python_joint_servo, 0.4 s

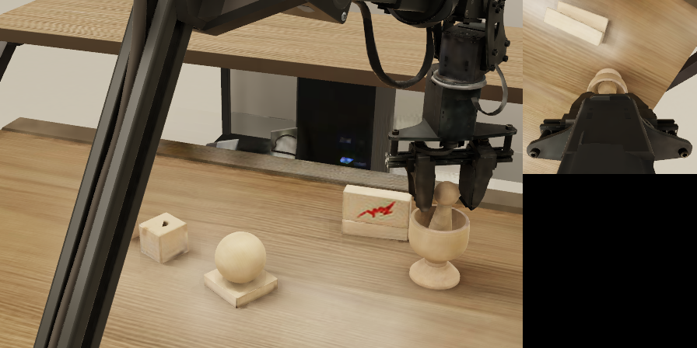R joints -18 30 -16 1 75 -43, 392 -133 81, 1 0 -100, 41 -91 0, 29. Camera -199 -175 382, 85 29 -45, 32 -95 0
arm.servo_j([-0.312, 0.522, -0.278, 0.024, 1.315, -0.758])
arm.gripper.move(0.029)

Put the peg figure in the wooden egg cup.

arm.servo_j([-0.312, 0.523, -0.302, 0.024, 1.335, -0.757])
arm.gripper.move(0.051)
